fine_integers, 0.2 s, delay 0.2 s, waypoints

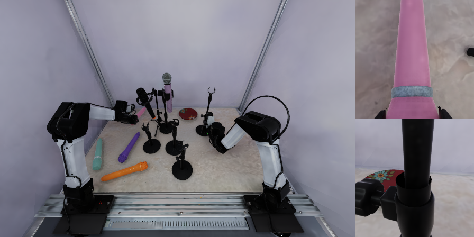R 467 -189 91, 98 15 -11, 15 -99 1, 14. L 519 326 63, 67 -15 -73, -19 -98 3, 44. Camera -167 3 662, 76 0 -65, 0 -100 0
46686,-18921,9128,-22688,-1851,-20275,1442,51861,32595,6268,28215,-2456,11067,4411

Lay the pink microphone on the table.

46691,-18949,9081,-22705,-1831,-20236,0,53309,32658,4741,28131,-2769,11898,0
